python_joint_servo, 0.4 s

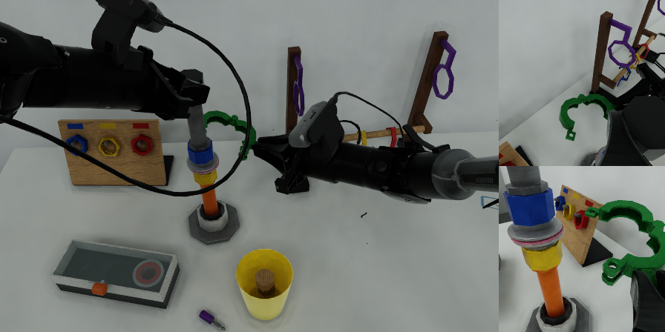R joints 21 133 -81 -56 -49 35, 491 23 130, 51 84 -19, 85 -52 0, 10. L joints -9 95 -79 -55 39 66, 441 114 283, 61 -59 -53, -69 -72 1, 33. Camera 10 33 579, 70 2 -71, -1 -100 -4
right.servo_j([0.359, 2.320, -1.413, -0.982, -0.856, 0.608])
right.gripper.move(0.010)
left.servo_j([-0.153, 1.655, -1.370, -0.963, 0.680, 1.145])
left.gripper.move(0.033)

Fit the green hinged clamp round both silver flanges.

right.gripper.move(0.000)
left.servo_j([-0.158, 1.659, -1.363, -0.971, 0.663, 1.156])
left.gripper.move(0.000)
